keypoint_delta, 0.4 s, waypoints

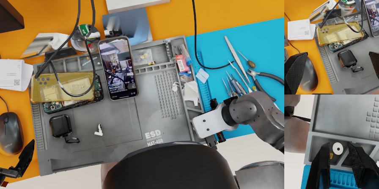R 143 675 33, -51 84 -20, -36 0 93, 23. L -261 525 3, 17 59 79, 98 -4 -18, 82. Camera 698, 0 98 18, 100 0 0

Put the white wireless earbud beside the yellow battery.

R499485500502500496498500504 L500500500
